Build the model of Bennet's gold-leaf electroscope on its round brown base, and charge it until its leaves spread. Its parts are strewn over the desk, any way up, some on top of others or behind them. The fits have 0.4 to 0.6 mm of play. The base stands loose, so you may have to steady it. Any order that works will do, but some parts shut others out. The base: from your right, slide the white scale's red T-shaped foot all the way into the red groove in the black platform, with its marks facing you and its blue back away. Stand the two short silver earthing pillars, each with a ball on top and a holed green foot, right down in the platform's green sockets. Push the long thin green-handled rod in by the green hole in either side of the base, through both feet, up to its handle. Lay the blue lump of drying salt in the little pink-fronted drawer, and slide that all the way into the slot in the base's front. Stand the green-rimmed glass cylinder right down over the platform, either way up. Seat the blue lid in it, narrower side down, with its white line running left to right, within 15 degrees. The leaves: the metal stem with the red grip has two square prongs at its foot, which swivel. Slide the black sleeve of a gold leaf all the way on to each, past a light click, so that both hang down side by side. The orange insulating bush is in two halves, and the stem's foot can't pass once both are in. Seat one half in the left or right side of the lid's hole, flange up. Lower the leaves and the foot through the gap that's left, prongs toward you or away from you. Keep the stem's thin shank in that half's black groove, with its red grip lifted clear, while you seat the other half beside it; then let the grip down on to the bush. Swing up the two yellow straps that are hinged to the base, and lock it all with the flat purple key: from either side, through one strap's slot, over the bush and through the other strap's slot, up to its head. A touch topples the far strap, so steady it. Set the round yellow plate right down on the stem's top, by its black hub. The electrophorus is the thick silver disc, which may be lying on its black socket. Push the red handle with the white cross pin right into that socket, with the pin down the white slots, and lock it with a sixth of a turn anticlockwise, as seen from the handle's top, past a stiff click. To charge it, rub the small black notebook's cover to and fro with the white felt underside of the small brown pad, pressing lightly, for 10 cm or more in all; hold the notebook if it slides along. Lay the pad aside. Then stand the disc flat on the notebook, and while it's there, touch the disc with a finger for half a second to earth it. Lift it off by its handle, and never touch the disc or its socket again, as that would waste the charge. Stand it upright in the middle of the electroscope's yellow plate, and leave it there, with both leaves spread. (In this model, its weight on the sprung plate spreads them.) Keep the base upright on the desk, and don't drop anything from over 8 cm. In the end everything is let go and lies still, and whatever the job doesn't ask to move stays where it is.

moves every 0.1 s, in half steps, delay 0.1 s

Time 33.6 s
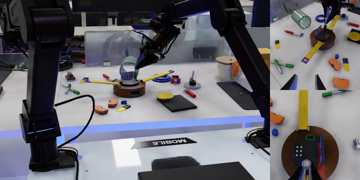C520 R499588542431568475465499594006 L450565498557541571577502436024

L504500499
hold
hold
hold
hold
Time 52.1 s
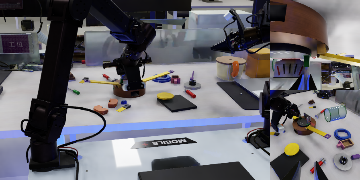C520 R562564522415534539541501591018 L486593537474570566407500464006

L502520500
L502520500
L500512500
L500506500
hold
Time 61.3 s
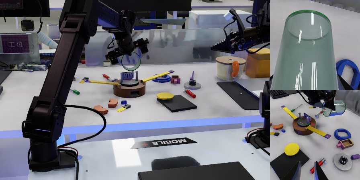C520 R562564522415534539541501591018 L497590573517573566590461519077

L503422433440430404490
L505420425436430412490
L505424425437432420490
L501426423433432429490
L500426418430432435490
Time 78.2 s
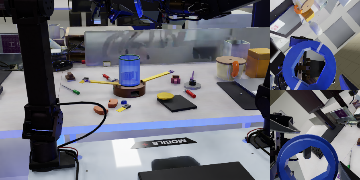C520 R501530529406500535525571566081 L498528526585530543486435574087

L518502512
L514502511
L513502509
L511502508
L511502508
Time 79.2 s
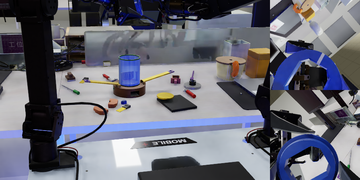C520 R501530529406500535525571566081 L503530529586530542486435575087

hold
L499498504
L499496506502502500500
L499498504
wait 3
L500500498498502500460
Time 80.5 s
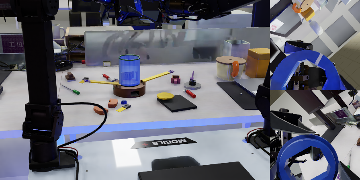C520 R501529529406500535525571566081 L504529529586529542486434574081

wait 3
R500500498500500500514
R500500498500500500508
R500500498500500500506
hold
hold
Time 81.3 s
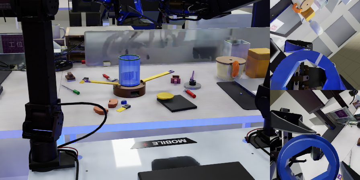C520 R501529529406500535524571567087 L504529529586530542486434574081

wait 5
R515502495 L499512506516504513490
R533502488 L499526514531506527490
R560508486503500496500 L495550525555512550490
R579514483506498493500 L493564535572516566490
R592544500518500479500 L493570533581524576490
R597570516529502469500 L491568533582528580490
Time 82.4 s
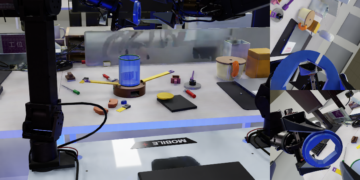C520 R514531527407501536527567569087 L503539533579540546516413547081

R602588521536502462500 L488570528577534583490
R605588513539500461500 L485572525573538584490
R610582500541496461500 L481576523573548592490
R612582490540496463500 L479578522574554599490
R611578474543494468500 L480576516566558599490
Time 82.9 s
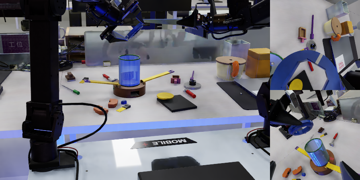C520 R540549530411516542545535582087 L501556538563557552574434483081

R610574463544492472500 L479568514559558594490
R586556460539492479500 L482562509544548576490
R563540462531494486500 L484556507533538560490
R530520473517494495500 L491544506518522532490
R509508486506494499500 L494530507509510514490
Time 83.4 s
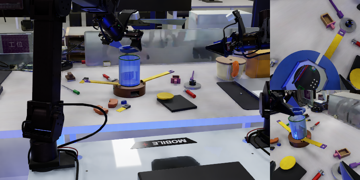C520 R562562524414519548549501587087 L497572539546571554579495439081

R497502493 L497512505505502505490
R497502495 L499502504
R499500496 L497498504
L497500504
hold
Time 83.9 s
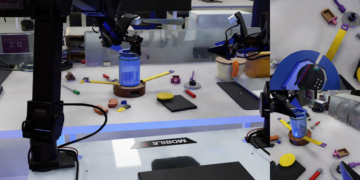C520 R562563523413518546547498588087 L497575539546571554577499436081

hold
hold
hold
hold
hold
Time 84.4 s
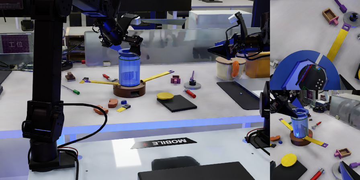C520 R562563522413518546546500589087 L497575540545571555577500437081

L500504498
L499508494500498502490
L499504496
hold
L498494500
L500494500
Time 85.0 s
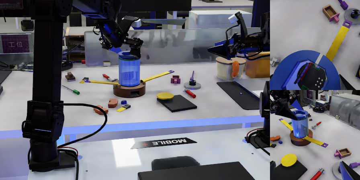C520 R562563522413518546546500589087 L497577539543572554578501437081

L500492500
L500494500
L500496500
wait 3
L500504500
L500512500
L500510500
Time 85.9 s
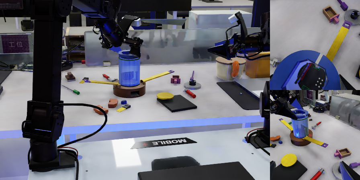C520 R562563522413518546546500589087 L496577539544571555578501437081

L500514500
L500516502
L500518500
L500514500
L500512500
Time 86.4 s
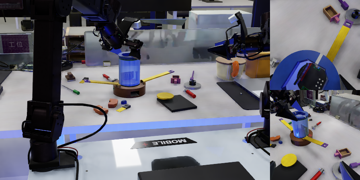C520 R562563522413518546546500589087 L497578539544571556578501437081

L500510500
L500510500
L500510500
L500510500
L500500500
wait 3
L500502500500500500514
L500502500500500500508
L500502500500500500507
hold
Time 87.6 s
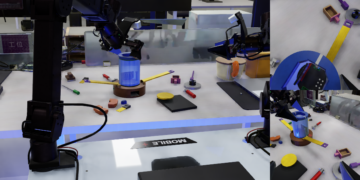C520 R562563522413518546546500589087 L497578539544571555578501437086

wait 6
L494486491
L488474481
L478462459498496500500
L473458443494492501500
L473500411477470503500
L477544383464448505500
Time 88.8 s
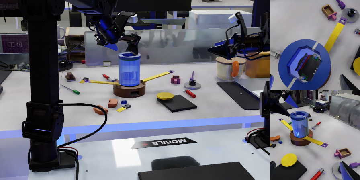C520 R562563522413518546546500589087 L493572531541572556580500440087

L475578381464442507500
L468582398472444507500
L459586412484446509500
L458586416490450508500
L462566437496460507500
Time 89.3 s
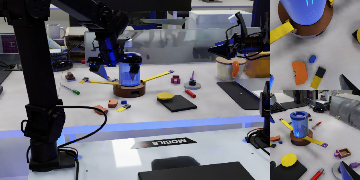C520 R562563522413518546546500589087 L488591505516586549597496476087

L468546457501468506500
L481520482504480503500
L491504496502490502500
L495496503
L496496501
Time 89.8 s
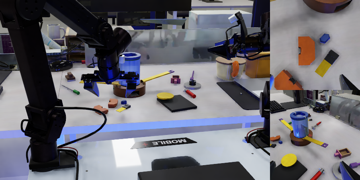C520 R562563522413518546546500589087 L484599498505587549600499492087

L496498501
L496498501
L496498499
hold
hold
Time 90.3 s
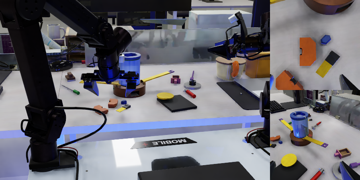C520 R562563522413518546546500589087 L483599498504587549600500493087

hold
hold
hold
L500500502500500498464
L502502502500500498464
L502512511500500498477
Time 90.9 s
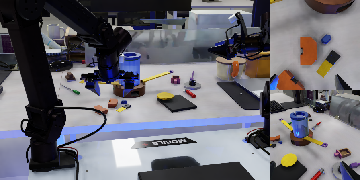C520 R562563522413518546546500589087 L483599498504587549600500493065

L503522515500500498495
L503530517
L503528515
L503524515
L504516509
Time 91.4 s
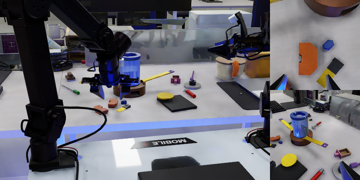C520 R562563522413518546546500589087 L483603501503587550600499494052

L505514507
L505516507
L503518507
L503518507
L503516507
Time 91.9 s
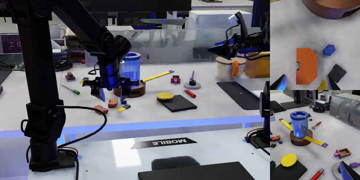C520 R562563522413518546546500589087 L483606503504586550600499494052

L504512503
L502508500
L502506498
L502506498
L502506498
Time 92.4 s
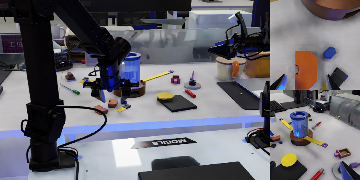C520 R562563522413518546546500589087 L483607504504586550600499494052

L502506498
hold
hold
hold
L500500500502500500460
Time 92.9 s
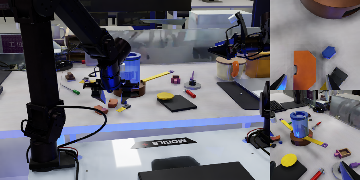C520 R562563522413518546546500589087 L484608504505587550600499493052

L500500500502498500460
L500498500500498500462
L498498502500498500472
L498498502500500502472
L500498500500500502472
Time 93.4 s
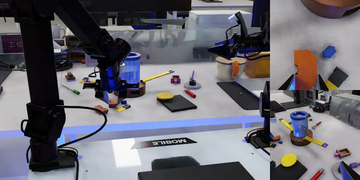C520 R562563522413518546546500589087 L484608503505587550600499493028

hold
hold
hold
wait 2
L500492500
L500484500
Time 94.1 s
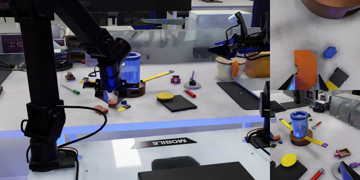C520 R562563522413518546546500589087 L483608504504587550600499494028

L501454504
L503428507
L509412516500496498490
L512410521498494500490
L513398525498492502490
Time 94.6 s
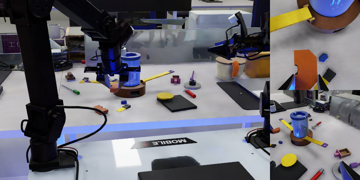C520 R562563522413518546546500589087 L485593507504586551600498495028

L511388525496492501490
L512396531496488501490
L515410538495484503490
L526440552493476503490
L532460566494472501490
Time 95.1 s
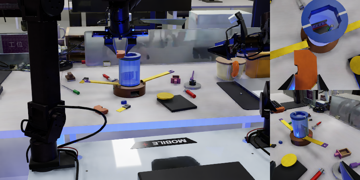C520 R562563522413518546546500589087 L491568518500586551600498504028

L531482568496470501490
L528490563498470502490
L523500549500472502490
L518508540500474502490
L512518529500478502490
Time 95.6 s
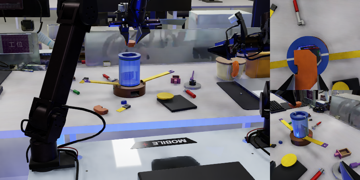C520 R562563522413518546546500589087 L499564535489587549597498525028

L508528520500480502490
L502528509500488500490
L500524502
L500510502
L499494504
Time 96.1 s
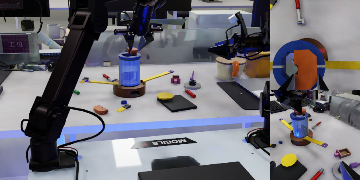C520 R562563522413518546546500589087 L501572538483587545594501535028

L498488502
L498490500
L496490499
L498494500
hold
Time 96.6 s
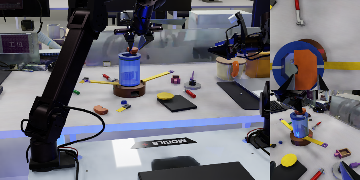C520 R562563522413518546546500589087 L501571538483587547594499535028

hold
hold
L500504500500502500490
L500510498500504500490
L502510498
L502510500
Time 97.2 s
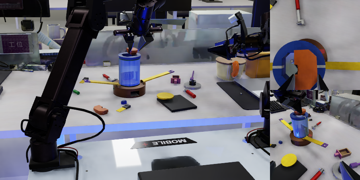C520 R562563522413518546546500589087 L501572538483587547594499535028

L502514500
L502512500
L502512502
L502512502
L502512500
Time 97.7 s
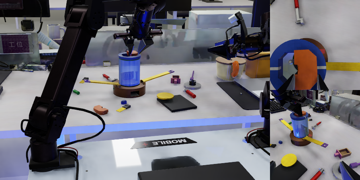C520 R562563522413518546546500589087 L501574538484587547594499535028

L502508500
L502508500
L502508500
L502508500
L502508500
L502508500
L502508500
L502508500
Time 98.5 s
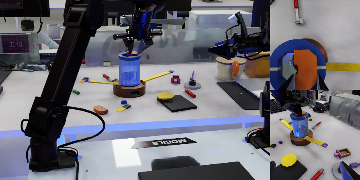C520 R562563522413518546546500589087 L501575538484586548594498534028

L500500500
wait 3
L502500498500500500514
L500500498500500500514
L500502500500500500512
hold
hold
